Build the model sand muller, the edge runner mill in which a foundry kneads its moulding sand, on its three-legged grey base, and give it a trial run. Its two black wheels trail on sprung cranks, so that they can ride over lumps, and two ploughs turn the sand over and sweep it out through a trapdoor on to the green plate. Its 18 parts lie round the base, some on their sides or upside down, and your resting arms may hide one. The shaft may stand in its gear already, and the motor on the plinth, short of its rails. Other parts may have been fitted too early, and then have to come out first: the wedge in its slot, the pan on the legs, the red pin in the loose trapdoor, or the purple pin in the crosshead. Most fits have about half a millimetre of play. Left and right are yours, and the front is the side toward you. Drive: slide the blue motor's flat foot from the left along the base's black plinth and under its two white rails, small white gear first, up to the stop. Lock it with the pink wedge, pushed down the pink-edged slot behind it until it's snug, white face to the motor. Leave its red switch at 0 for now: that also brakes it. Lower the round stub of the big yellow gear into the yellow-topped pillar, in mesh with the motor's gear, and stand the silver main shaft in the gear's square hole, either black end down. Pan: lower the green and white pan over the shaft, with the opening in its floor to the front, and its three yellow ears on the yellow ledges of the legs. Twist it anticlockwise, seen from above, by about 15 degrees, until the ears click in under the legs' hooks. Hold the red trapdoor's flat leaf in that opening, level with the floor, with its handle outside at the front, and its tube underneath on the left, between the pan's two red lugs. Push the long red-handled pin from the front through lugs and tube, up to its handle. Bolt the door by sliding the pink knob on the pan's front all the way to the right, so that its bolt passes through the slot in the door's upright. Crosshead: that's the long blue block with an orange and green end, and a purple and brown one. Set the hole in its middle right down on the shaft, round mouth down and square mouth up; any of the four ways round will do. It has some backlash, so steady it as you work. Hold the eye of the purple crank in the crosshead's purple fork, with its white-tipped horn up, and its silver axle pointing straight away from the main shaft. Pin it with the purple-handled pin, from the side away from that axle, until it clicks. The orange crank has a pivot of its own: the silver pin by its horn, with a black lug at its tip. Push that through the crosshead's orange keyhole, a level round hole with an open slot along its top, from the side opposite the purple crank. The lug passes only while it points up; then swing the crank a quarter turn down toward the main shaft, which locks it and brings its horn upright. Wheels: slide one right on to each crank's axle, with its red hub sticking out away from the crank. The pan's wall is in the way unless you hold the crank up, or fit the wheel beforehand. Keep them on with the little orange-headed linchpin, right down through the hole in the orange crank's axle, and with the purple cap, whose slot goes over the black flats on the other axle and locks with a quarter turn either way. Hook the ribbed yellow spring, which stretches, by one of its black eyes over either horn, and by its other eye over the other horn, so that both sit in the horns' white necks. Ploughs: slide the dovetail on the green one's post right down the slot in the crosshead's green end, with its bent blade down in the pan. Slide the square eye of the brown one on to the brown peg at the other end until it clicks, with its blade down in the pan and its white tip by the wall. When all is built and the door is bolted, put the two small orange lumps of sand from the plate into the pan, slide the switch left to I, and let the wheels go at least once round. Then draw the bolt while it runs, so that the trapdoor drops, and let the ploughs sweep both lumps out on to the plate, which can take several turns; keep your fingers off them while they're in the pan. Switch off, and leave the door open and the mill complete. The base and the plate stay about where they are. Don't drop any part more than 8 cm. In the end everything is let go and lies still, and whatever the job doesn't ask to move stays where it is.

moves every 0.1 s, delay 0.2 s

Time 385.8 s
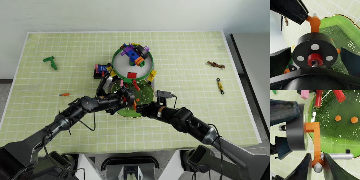C566 R510670304441571540580558514015 L499673316568563537449577463099

L484486493
L477482493503501501500
L473484494506501502500
L470489499511502505500
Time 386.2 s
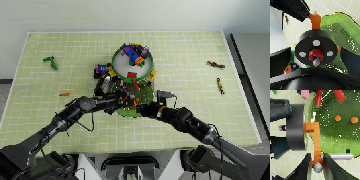C566 R510670304441571540580558514015 L496671316568563539449578464099

L467492504516502508500
L466494507519502511500
L465494508520502512500
L464494509521501513500
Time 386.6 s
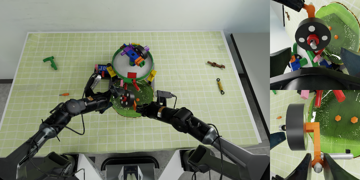C566 R510670304441571540580558514015 L486667315564562545444578473099

L463494509521501514500
L464494508520500515500
L464495507520500515500
L464495505519500516500
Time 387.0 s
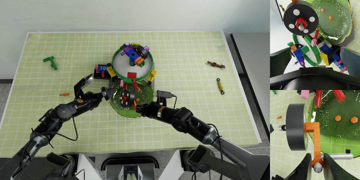C566 R510670304441571540580558514015 L475665318556559558433573491099

L464495504519500517500
L465495503517499517500
L465496502517499518500
L465496500516499519500
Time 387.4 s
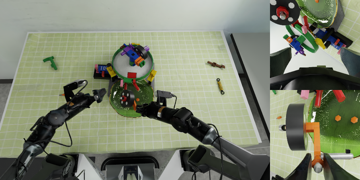C566 R510670304441571540580558514015 L463664319546556569420560504099

L465496499516499520500
L466497498514498520500
L466497497514498520500
L477498498509498514500
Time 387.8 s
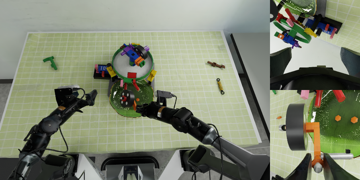C566 R510670304441571540580558514015 L452663319534551579410541512099

L479498497508499514500
L481498497507498512500
L480499496507498513500
L486499498505498509500
